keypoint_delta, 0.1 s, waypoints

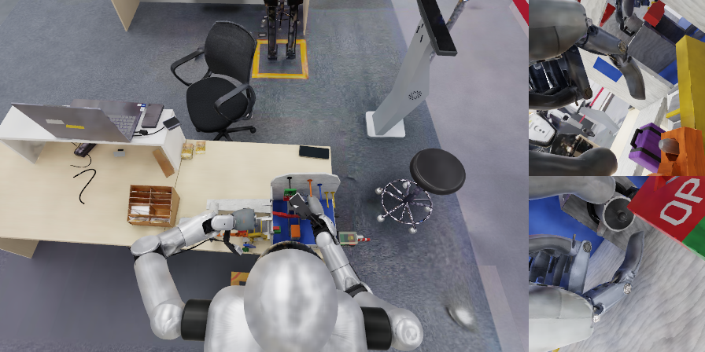R 116 1131 488, -73 63 25, 30 -3 95, 34, tips 46 121 107, 42 164 117, 15 109 55, -1 115 59, -24 114 57. L -84 1182 410, 6 83 55, -100 5 3, 46, tips 44 -115 99, 45 -159 130, 17 -105 64, 1 -110 63, -23 -110 63. Camera 1316, -1 88 47, 100 1 0

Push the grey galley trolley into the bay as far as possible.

R506481482485495472507493536t503488508i502516498r500500500 L500499501495500499504500499t500499499
